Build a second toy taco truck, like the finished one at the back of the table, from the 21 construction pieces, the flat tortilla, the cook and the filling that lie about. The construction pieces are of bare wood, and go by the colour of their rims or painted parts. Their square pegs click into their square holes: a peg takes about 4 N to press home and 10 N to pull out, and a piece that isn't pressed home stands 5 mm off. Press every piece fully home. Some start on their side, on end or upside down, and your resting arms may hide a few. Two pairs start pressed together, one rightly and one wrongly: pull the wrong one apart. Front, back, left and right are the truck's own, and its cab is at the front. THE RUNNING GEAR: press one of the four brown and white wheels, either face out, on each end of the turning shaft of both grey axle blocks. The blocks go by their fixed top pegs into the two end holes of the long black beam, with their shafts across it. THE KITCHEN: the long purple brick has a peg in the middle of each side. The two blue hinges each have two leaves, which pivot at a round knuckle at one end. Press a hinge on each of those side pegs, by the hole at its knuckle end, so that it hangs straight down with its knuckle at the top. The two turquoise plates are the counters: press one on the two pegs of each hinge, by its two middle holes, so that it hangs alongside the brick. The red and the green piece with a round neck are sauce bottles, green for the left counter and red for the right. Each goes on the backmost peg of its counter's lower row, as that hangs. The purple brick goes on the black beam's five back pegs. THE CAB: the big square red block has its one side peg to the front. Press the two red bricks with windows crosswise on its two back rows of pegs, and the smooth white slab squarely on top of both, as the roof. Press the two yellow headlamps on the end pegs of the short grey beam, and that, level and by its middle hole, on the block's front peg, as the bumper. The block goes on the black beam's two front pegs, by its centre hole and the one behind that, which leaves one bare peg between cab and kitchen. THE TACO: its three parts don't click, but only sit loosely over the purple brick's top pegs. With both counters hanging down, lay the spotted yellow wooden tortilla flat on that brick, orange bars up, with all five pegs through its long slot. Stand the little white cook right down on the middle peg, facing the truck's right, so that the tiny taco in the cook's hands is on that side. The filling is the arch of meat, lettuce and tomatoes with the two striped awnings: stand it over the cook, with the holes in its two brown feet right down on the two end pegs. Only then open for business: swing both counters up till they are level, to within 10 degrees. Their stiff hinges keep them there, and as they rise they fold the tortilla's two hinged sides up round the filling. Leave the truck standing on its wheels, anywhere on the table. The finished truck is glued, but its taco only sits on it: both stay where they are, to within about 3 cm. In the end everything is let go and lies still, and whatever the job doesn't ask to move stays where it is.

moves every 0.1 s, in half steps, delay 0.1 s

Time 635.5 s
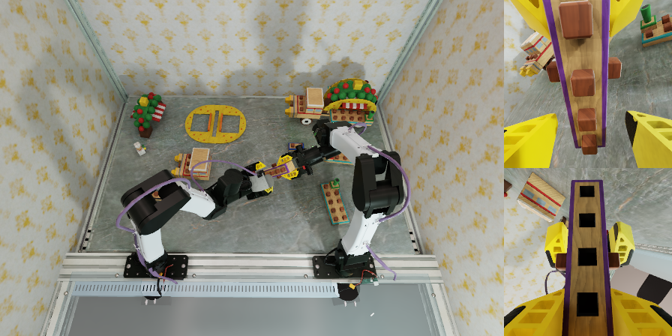C561 R526701360411541478540546421031 L517716364577531555539546420061

L514482507503500492500
L510482504503502492500
L506486500503502492500
L504490498503502492500
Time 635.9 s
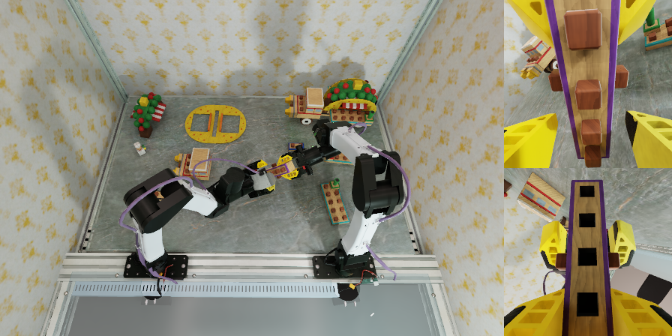C561 R526701360411541478540546421031 L518715365577530556540546420061

L504490498503502492500
L504488498503502492500
L504488498502502495500
L503492497
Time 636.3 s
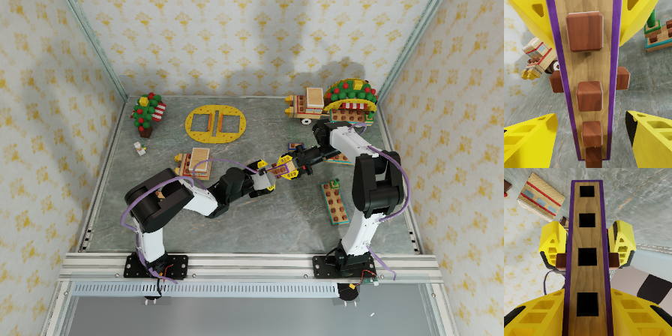C561 R526701360411541478540546421031 L518715365578528556540546421061

L503496497
L501498497
hold
L499500498500500500460
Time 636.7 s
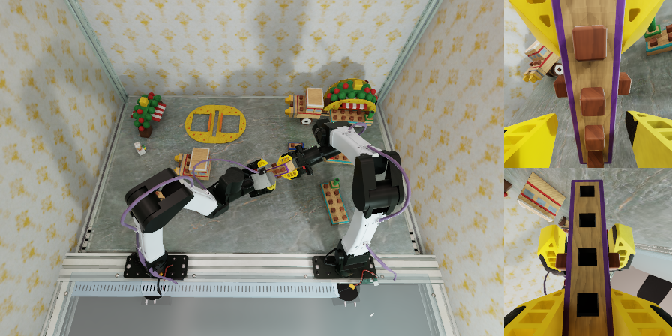C561 R526701360411541478540546421031 L519714365579527556540546421061

L499502498500500500460
L499502498500500500460
L498500501500498500469
L498500501500498500469
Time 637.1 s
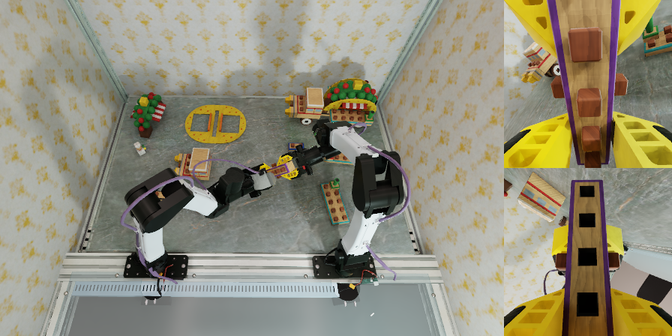C561 R525701360411541479540547421031 L519714365579527555540545420031

L498500501500498500469
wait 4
R500500500500500500520
R502500499500500500520
R502500499500500500518
hold
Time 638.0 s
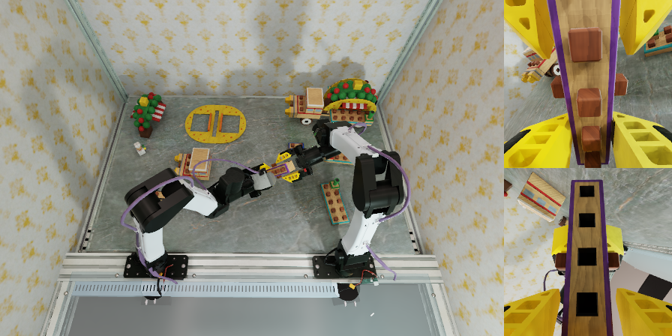C561 R525701360411541478540547421050 L519714365579527555540545420031

hold
hold
R515494505
R530486509
R547478515
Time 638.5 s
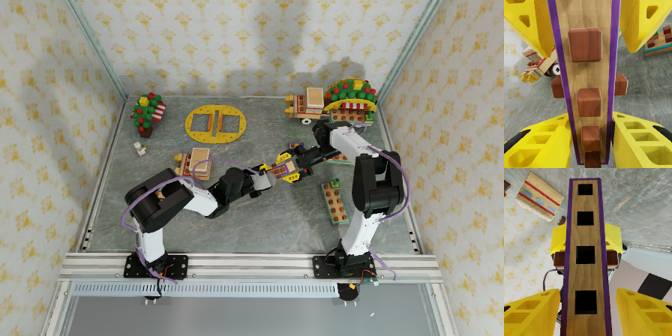C561 R526701360411541477541545421050 L519714364579527555540545420031

R563470526
R549476518 L483480496493502514490
R528484505 L467462494485504526490
R510490498 L443452489479506537490
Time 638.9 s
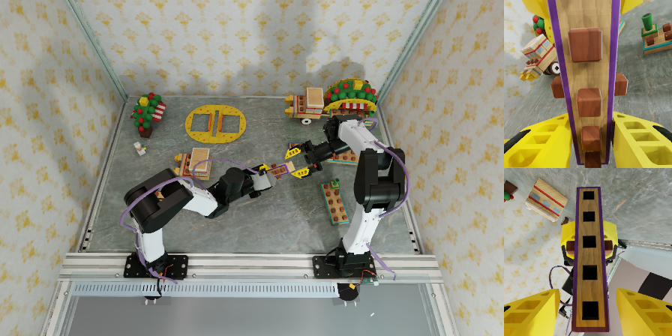C561 R533698362411541479540546420050 L518714364578531554539544419031

R505494502 L431448490477508542490
R505494507 L419472489473510548490
R504496509 L412502476465512556490
R503498507 L407520465462516559490
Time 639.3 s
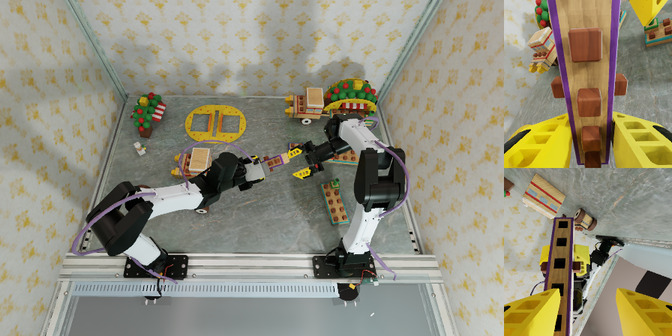C561 R534697362411540477541546421050 L509703365572545553533544417031

R504500505 L405518460461516558490
R484506494515498494500 L401508457462518555490
R465512484530496489500 L400502453462518553490
R449518476545492483500 L399498451463518551490
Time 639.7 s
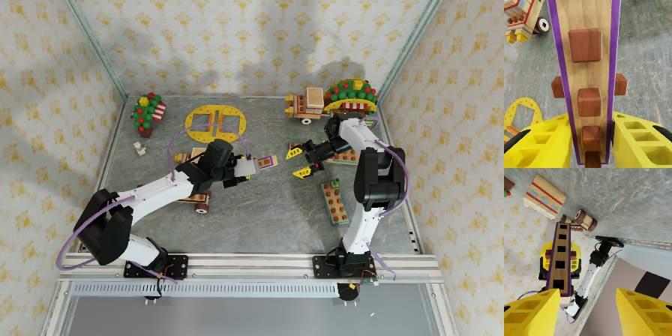C561 R534698362412542478542547422050 L496704363558569543521538410031

R435510475558490482500 L397496446462518549490
R434506489563492484500 L395498442460518549490
R438512498563496484500 L395498442458518550490
R438516502564498486500 L395502442458516550490
